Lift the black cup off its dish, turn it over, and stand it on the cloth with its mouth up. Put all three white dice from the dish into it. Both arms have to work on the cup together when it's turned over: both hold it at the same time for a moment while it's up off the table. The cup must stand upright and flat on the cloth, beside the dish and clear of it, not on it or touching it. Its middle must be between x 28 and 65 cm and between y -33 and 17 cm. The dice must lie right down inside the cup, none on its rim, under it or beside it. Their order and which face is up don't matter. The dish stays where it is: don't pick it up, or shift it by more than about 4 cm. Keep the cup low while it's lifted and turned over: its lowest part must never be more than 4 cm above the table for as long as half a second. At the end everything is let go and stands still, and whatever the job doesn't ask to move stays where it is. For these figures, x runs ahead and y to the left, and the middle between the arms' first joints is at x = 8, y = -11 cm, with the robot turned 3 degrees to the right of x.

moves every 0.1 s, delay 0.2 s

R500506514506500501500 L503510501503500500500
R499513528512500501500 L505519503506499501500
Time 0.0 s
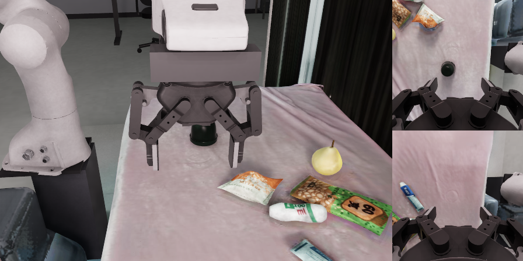C529 R500563338497600499400497492085e384477327 L492563462500600500400500493085e375477452

R500514528511499501500 L506521503507499501500
R501514525510499501500 L508521503507500501500
R501513529512500501500 L508521505508499500500
R501515532514500501500 L508526504509499501500
R500516531513499501500 L508527504509499501500
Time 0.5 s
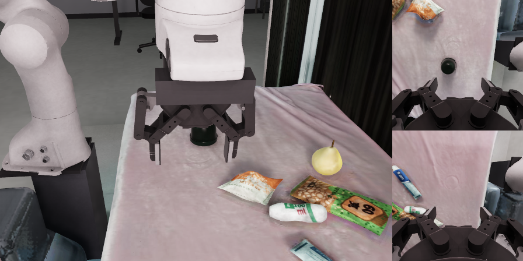C529 R500568350495599516400497491085e387476324 L494571463499600510400499492085e381475450

R500515532514499501500 L509525504509499501500
R501514531513500501500 L508524504508500500500
R500516531513500501500 L508526504508500500500
R500515533513500500500 L508525505509499501500
R501515532513500500500 L509524504509499501500
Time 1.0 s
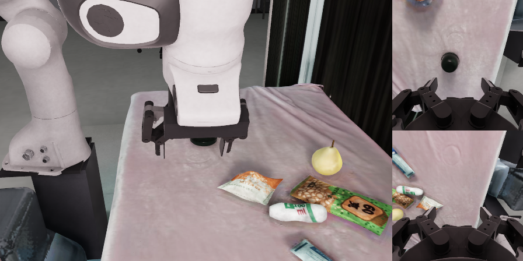C529 R499576366493592539401497489085e395474320 L498584465497597525400499491085e393471448

R501515531513500501500 L510525503508499501500
R501514532514499501500 L510525505509499500500
R501514531513499500500 L508525505509499500500
R501515532513500500500 L510525503508500500500
R501515531513500501500 L509524504508500501500
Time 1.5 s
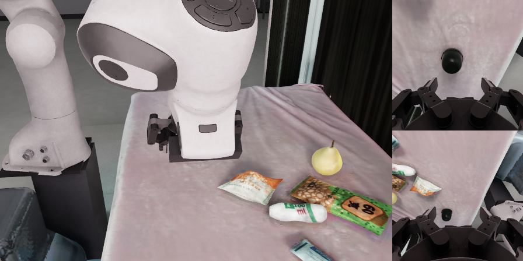C529 R499583383491580559401498488085e406471319 L501597467495592539401499489085e409470448

R502514528512500501500 L509523504508499500500
R503509517507500500500 L506515502505499500500
R502505515506500500500 L505510501504500500500
R501504514507500500500 L504508503504500500500
R501507515507500500500 L504512502504500500500
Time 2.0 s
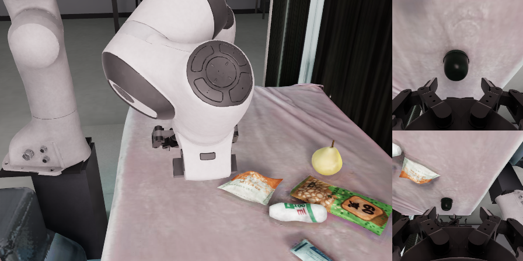C529 R499589395490568572401499487085e420469323 L505608468494587549401500488085e426471452

R502508512505500500500 L504512501503500501500
R502504509504500500500 L503506501
R501503508503500500500 L503505500503500500500
R501503507503500500500 L502505500
R501503508503500500500 L502506501502500500500
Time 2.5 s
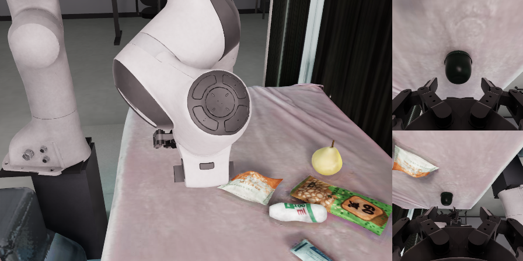C529 R499592401490561578401500487085e426469327 L506612469493584554401500488085e432472454

R501504507503500500500 L502506501502499500500
R501504506 L502505501
R501502503 L502503500
R502500501
hold
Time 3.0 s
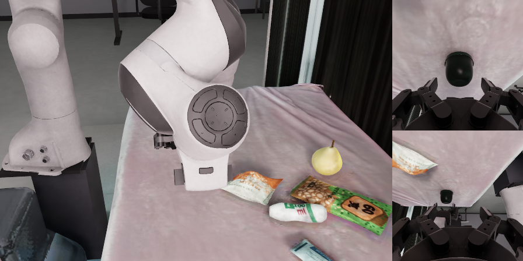C529 R498593404490558581401500487085e429470330 L507614469493582557401500487085e436474455

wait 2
L498509507
L497516512
L497519512
L499515509
L501509506
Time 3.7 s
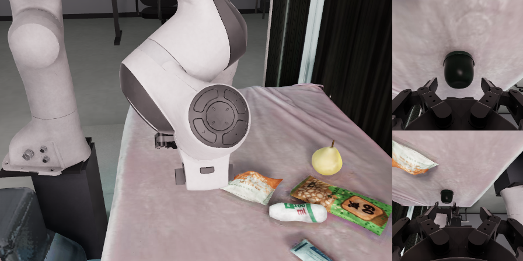C529 R499593404490558581401500487085e429470330 L506618472493582557401500487085e438474456

L500509505
L500510505
L501506503
L501505502
L501506502
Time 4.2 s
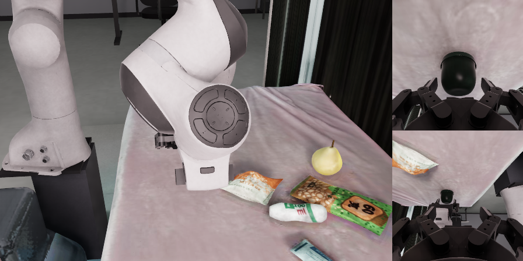C529 R499593405490558581401500487085e429470330 L505623476493582557401500487085e443476459

L500508504
L500508504
L501504502
hold
hold
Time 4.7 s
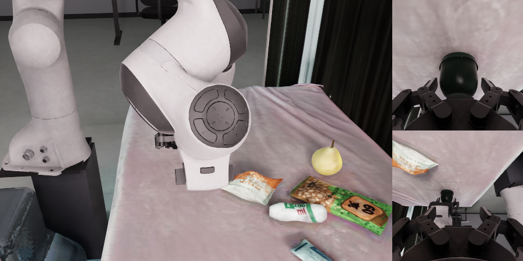C529 R499593405490558581401500487085e429470330 L505625477493582557401500487085e445477460

hold
hold
L500500499500500500460
L500500500500500500460
L500499500500500500460
L500499500500500500460
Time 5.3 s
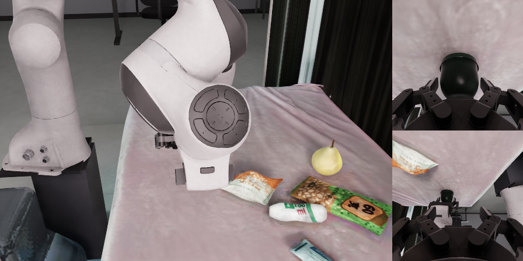C529 R499593405490558581401500487085e429470330 L505625477493582557401500487077e445477460

L500495500500500500460
L500490500500500500460
L499485500500500500460
L498484501
L497491500
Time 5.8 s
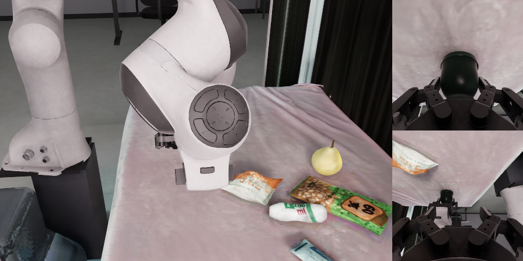C529 R499593405490558581401500487085e429470330 L506623477494582557401501488070e443477459

L498497500
hold
hold
hold
hold
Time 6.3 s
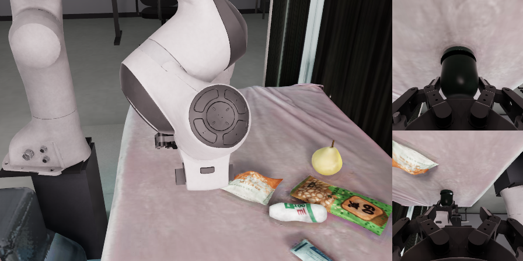C529 R499593405490558581401500487085e429470330 L505620477493582557401501488070e439475458

R499502503 L495498490
R499503506 L491496481
R499506510 L485495471498500500490
R499506512 L483496468497500500490
R499504508 L489499481
R499505510 L490499482494500499490
R499507513 L489498479490500498490
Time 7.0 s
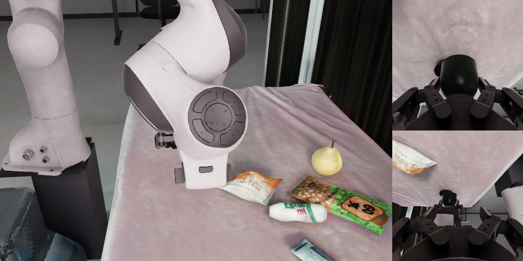C529 R498595408489558581401500487085e431470333 L500619466493584554401500488070e435473454

R498512521 L486496475484500498490
R498514523 L487495479482500498490
R498513524 L492497485479500497490
R498513523 L492498489479500497490
R498512523 L493499491480500497490
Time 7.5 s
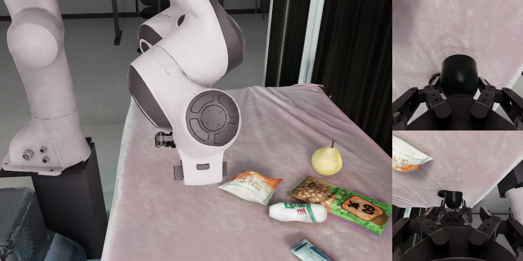C529 R497600417489558581401500487085e436471340 L495618455496594533401500487070e424471451

R498512522 L496500491480501498490
R498511520 L498500494480501497490
R498511519 L498500496479500497490
R499509516 L499499497479500497490
R499509514 L500499496479500497490
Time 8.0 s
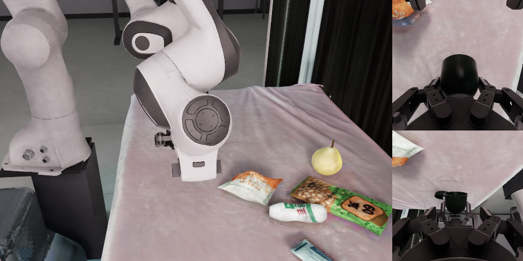C529 R496607428489558581401500487085e441474349 L493618452500600498401500487070e418470452

R499508512 L501499497479500497490
R499507512 L501499498480500497490
R499506510 L501500499480501497490
R499505509 L502499499480501497490
R500503505 L502500500488500498490
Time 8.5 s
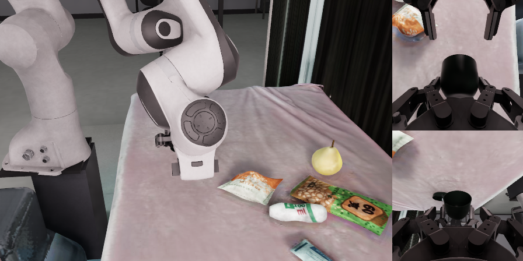C529 R495611434489558581401500487085e444477355 L492617450505593462401500487070e419470458

R500503505 L502501501489500498490
R500503505 L500500498486500498490
R500502505 L500501501487500498490
R499502504 L501502504488500498490
R499502504 L501501498484500498490
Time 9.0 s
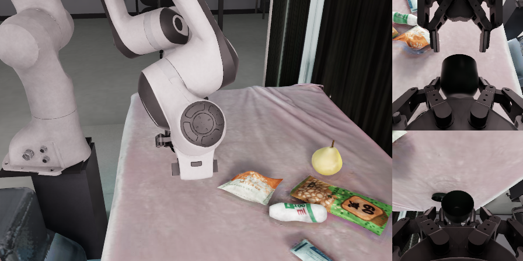C529 R495613437489558581401500487085e446478357 L493617450508579439401500487070e426471461

R499503505 L500504500479500498490
R500504506 L501507505480500497490
R500501503 L502503501489500498490
R500500501 L502501500
L500498499
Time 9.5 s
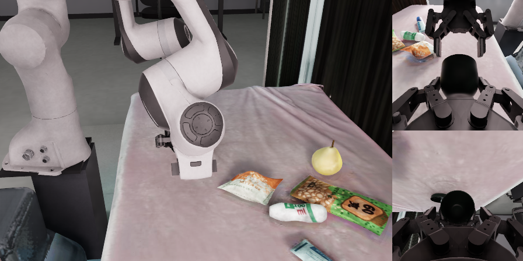C529 R494614439489558581401500487085e447479359 L493619450510558419401500488070e441476465

hold
L498502501
hold
hold
hold
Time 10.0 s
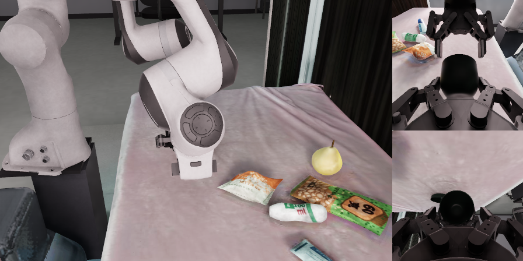C529 R494614439490558581401500487085e447480359 L493618450510557419401500487070e443477465

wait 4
R501503505
R501506510
R501507510
R501508508
R501505507
R500505508
R500506507
